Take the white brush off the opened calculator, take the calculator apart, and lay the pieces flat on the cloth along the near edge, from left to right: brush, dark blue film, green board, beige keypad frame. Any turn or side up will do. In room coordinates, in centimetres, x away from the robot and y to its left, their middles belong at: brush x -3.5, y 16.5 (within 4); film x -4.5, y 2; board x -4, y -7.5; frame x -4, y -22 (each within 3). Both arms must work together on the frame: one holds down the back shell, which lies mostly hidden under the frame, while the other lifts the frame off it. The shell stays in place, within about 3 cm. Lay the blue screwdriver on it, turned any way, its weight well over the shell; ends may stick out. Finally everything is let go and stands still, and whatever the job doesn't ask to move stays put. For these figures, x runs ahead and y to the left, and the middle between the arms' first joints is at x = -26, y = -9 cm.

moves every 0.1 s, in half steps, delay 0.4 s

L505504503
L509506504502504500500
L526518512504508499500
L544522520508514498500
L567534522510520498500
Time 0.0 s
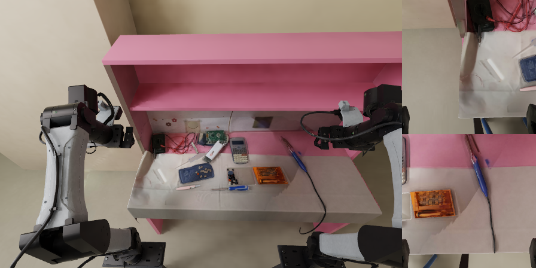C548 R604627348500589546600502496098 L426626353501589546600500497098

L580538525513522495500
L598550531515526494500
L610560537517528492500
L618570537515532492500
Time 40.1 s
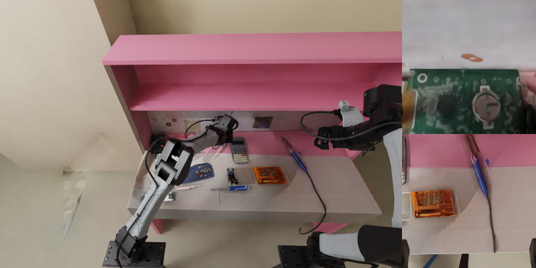C548 R604627348500589546600502496098 L517695419499573569600503499097

L496510499499500502495
L496512499499500502495
L496510499499500502495
L496510499499500502495
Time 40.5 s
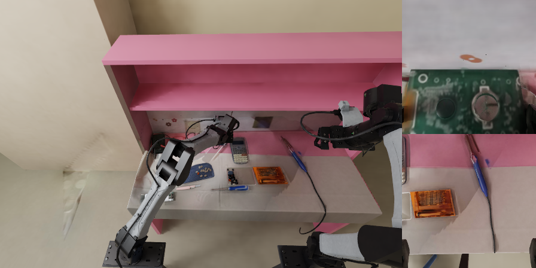C548 R604627348500589546600502496098 L517695419497572569600505499097

L496510499499500502495
L496510499499500502495
L496510499499500502508
L496510499
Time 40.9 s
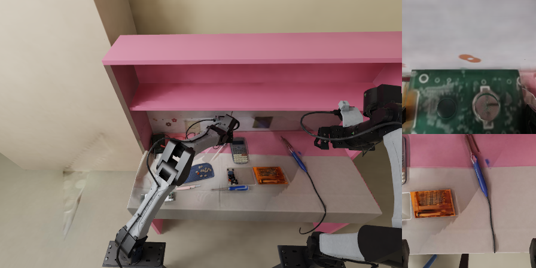C548 R604627348500589546600502496098 L517695419497572569600506499094

L496510499
L496510499
L496510499
L496510499
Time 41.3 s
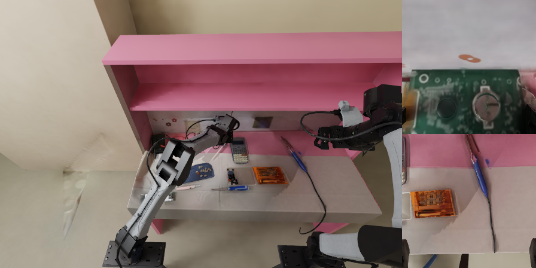C548 R604627348500589546600502496098 L517695419497572569600506499094

L496510499
L496510499
L496510499
L496510499
L496510499
L496510499
L496510499
L497502495
L496494493500500500500
L496482491504500499500
L496470491506500499500
L498460490508500498500
L498450490512500497500
L496444474510500498500
L496440460507502496500
L498438433507504496500
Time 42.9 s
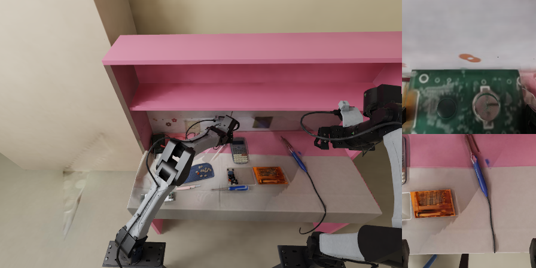C548 R604627348500589546600502496098 L517695419497571570600505499094

L503436413507504494500
L505434389506504492500
L509432380508504490500
L506434369511502485500
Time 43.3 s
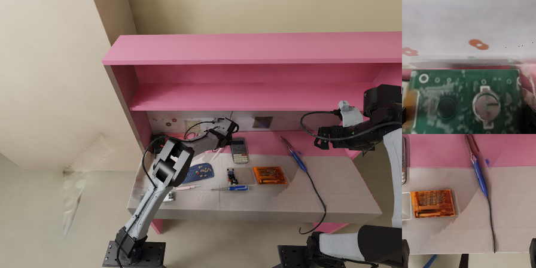C548 R604627348500589546600502496098 L515695416495569572600507500094

L505434361512500481500
L504434357511498479500
L506432356512496474500
L506428360516494471500
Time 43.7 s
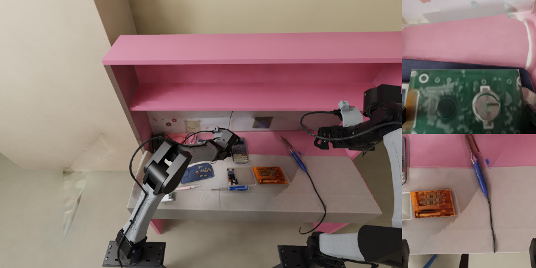C548 R604627348500589546600502496098 L513694396495570571599512496094

L506424365517490469500
L505424369517488467500
L506422373518486465500
L507426389519484460500
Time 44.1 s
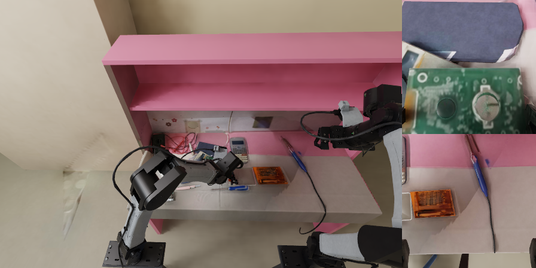C548 R604627348500589546600502496098 L511695373496571571599514491094

L511434403518484458500
L512462439517482459500
L512486466515482461500
L512496491512484464500
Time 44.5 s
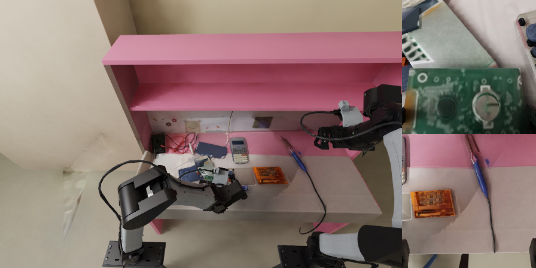C548 R604627348500589546600502496098 L509695344497570571598517487094

L512502499509488471500
L511500501506490476500
L510504500501494481500
L507502496499496486500
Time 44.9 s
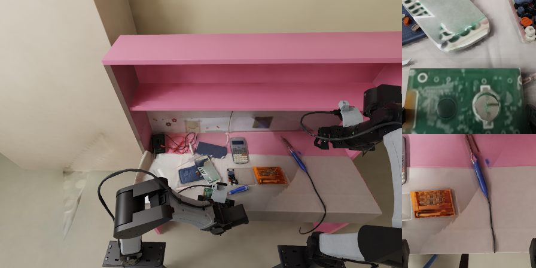C548 R604627348500589546600502496098 L509696332500567574599512490094

L506502492495498487500
L506500490493498487514
L504500491491498488500
L506498492493500487500
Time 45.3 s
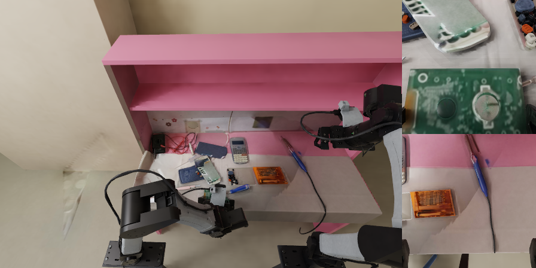C548 R604627348500589546600502496098 L510698333501561579600505495094

L508496492491500488500
L506498490491500488500
L506496492493500489500
L506496492494500491500
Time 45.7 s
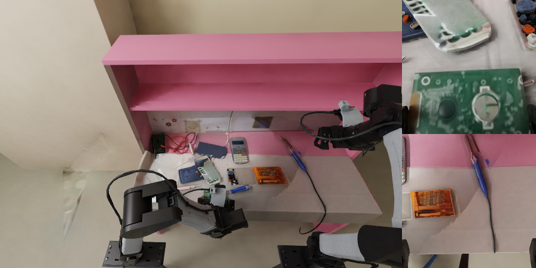C548 R604627348500589546600502496098 L510698333501561579600505496097

L507494494494502493500
L505494497497502495500
L506492499
L504492501
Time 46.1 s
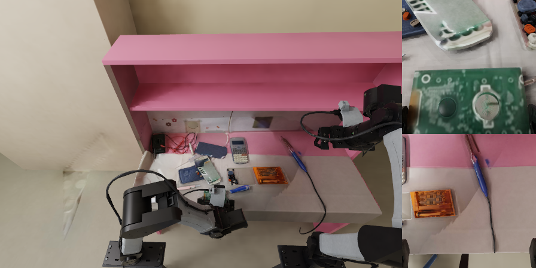C548 R604627348500589546600502496098 L510699333501561579600502496097

L503492503
L503492503
L503492503
L503492503
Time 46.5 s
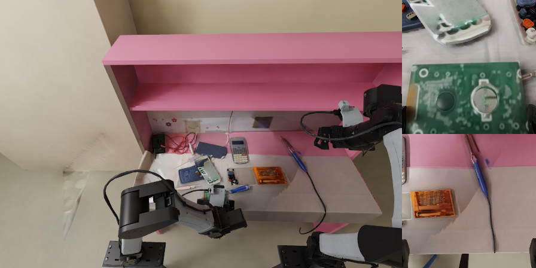C548 R604627348500589546600502496098 L510699332503564577600500496097

L503494503
L503494503
L503494503
L503494503
L503494503
L503494503
L503494503
L503494503
L503496503
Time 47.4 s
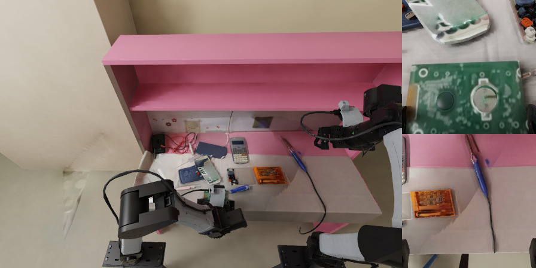C548 R604627348500589546600502496098 L510699332504564577600500495097

L502496501
L502496501
L500490502
L500484502
L500476502
L500472502
L503468503
L505464505
L509448504
L509434504
L511426510502498493500
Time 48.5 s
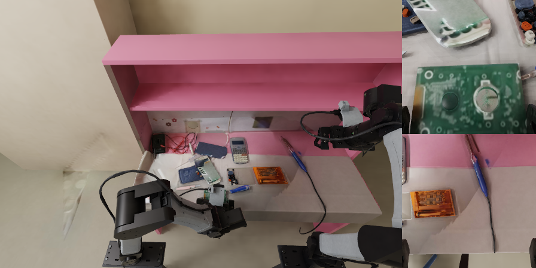C548 R604627348500589546600502496098 L509697332503564576600501495097

L508426517502498493500
L504444524499516496495
L499460531496534501495
L482482542493558512495
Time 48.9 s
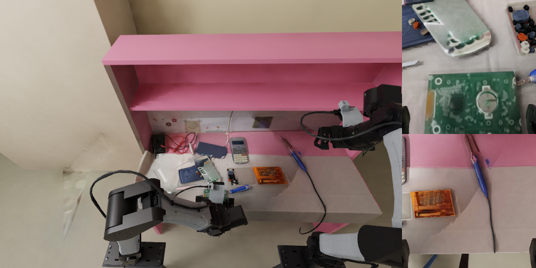C548 R604627348500589546600502496098 L509692332502565576600503495097

L468508545490578527495
L466524546488594534495
L475528541488606534495
L486528534487614530495
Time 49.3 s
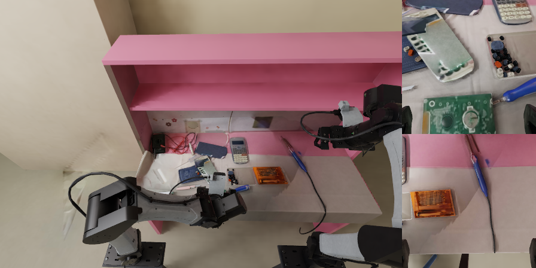C548 R604627348500589546600502496098 L512680335512563577599494489093

L495526528485618524495
L504518524485620516495
L514506530485620508495
L518496533490618500495
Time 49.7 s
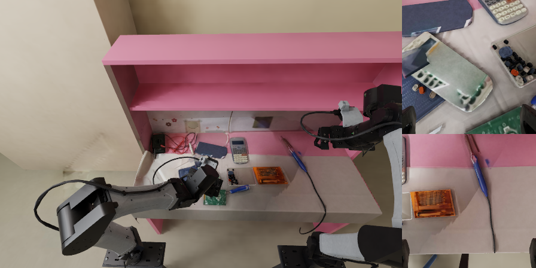C548 R604627348500589546600502496098 L503679349534569565588501453086

L517492535493614496495
L511492551500584490495
L501496570506554484495
L492504568507532486495
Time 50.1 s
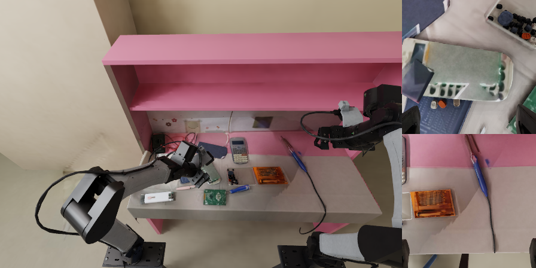C548 R604627348500589546600502496098 L497683357548581533555502416079

L488510561503518489495
L494512543500512490495
L497508530498508492495
L501506514496506493495
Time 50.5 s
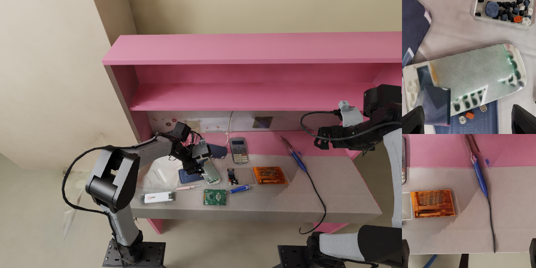C548 R604627348500589546600502496098 L495683366556582511521499402072

L504504507494504493495
L505504503494502493495
L505506505494500493495
L503506503492500494495
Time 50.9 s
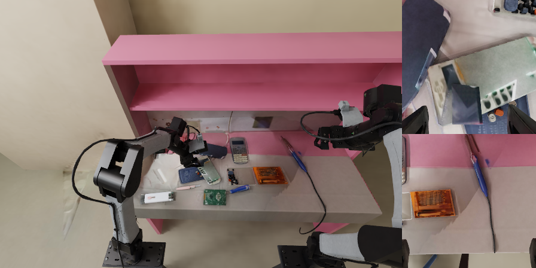C548 R604627348500589546600502496098 L493685373557581510516501401065

L505506503492500494495
L503504503495500495495
L502502501497500497495
L502500500497500497495
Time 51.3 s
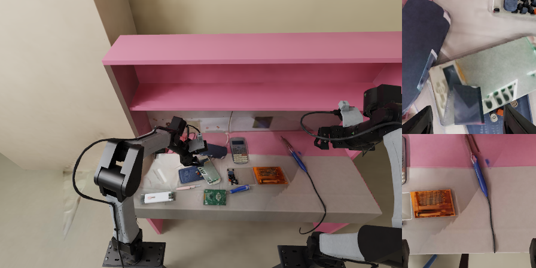C548 R604627348500589546600502496098 L493684374558581509514501401058

L500500500498500499495
L500500500498500500495
hold
hold
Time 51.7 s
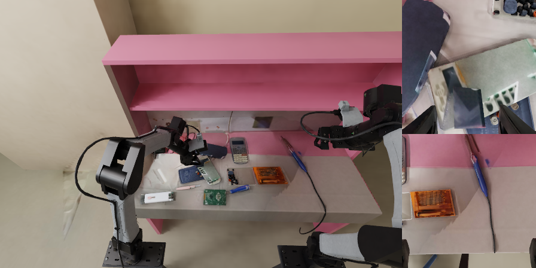C548 R604627348500589546600502496098 L494685374560580507514499401051

hold
hold
L500512500500496502500
L502520501501494506500
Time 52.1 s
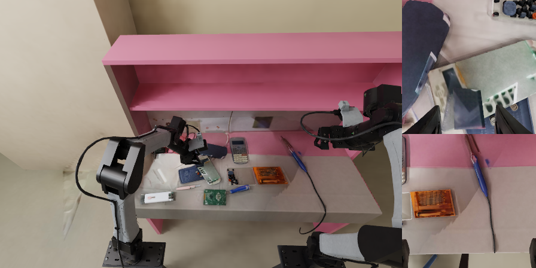C548 R604627348500589546600502496098 L494685374560580507514498401046

L502536500500492508500
L500554492495488514500
L498558484493490512500
L499556478490492511500
L499546480492496508500
L501542479493498506500
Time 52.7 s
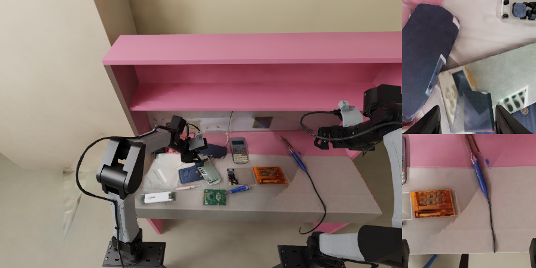C548 R604627348500589546600502496098 L494685377560579511516502401046

L501536479495498505500
L501530477495498505500
L503524479493498506500
L503522479493500506500
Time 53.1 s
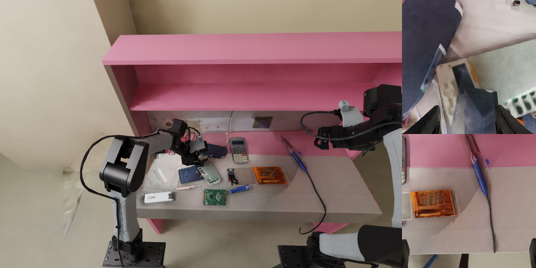C548 R604627348500589546600502496098 L493691377557581512519501402046

L503520481495500505500
L503518481495500505500
L501516481495500503500
L500510490
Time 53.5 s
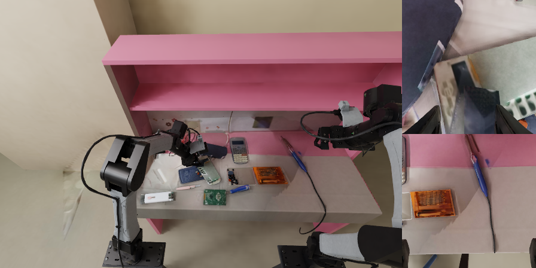C548 R604627348500589546600502496098 L493692377557581512520501402046

L499506496
hold
hold
hold
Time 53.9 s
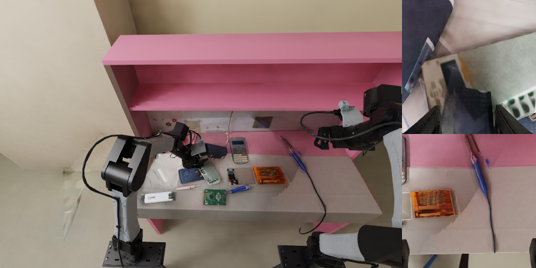C548 R604627348500589546600502496098 L494694375556582511519499402046

hold
L501500498
hold
L500500494
L500498494
L501502496
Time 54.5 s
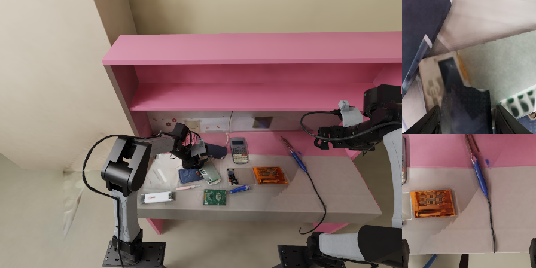C548 R604627348500589546600502496098 L494695375555583510520499402046

L501508496
L501508496
L499506494
L498506492499500502495
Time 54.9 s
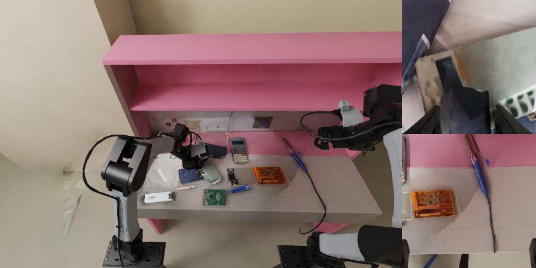C548 R604627348500589546600502496098 L494695374555583510520499402046

L498506492499500502495
L498506492499500502495
L496508493497498503495
L496506493497498503495
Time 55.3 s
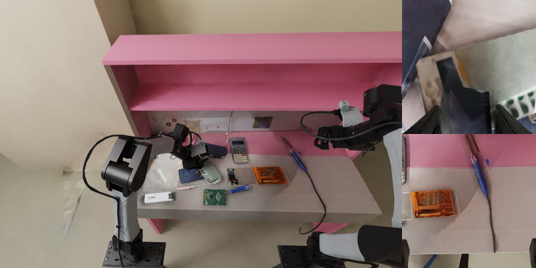C548 R604627348500589546600502496098 L494695375556582511520500402046

L496506493497498503495
L496506493499500502495
L496506493499500502495
L495506495499500502495
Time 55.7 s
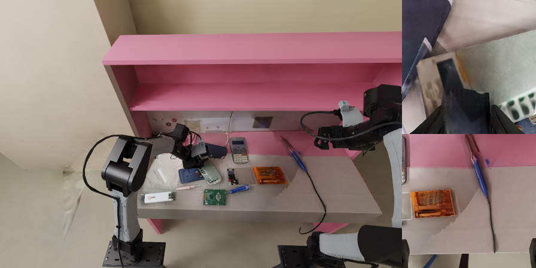C548 R604627348500589546600502496098 L494695375556582511520500402038

L495506497499500502495
L495506497499500502495
L496504499499500502495
L498504499499500502508
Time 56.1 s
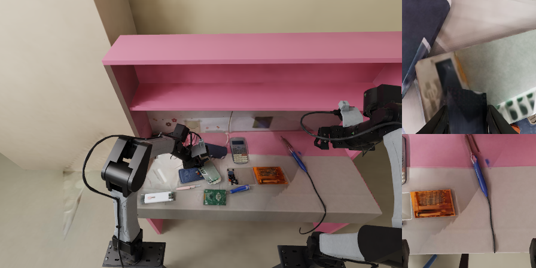C548 R604627348500589546600502496098 L494695374556582511520500402032

L498504499
hold
hold
hold
